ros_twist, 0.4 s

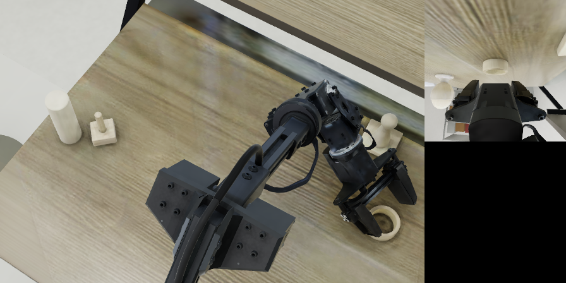R 383 -125 44, -25 -78 -57, 95 -31 0, 50. Camera 55 -78 748, 39 22 -89, 49 -87 0

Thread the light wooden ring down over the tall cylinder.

twist: {linear: {x: 0.003, y: -0.005, z: -0.040}, angular: {x: -0.01, y: -0.03, z: 0.00}}
gripper: {position: 0.051}
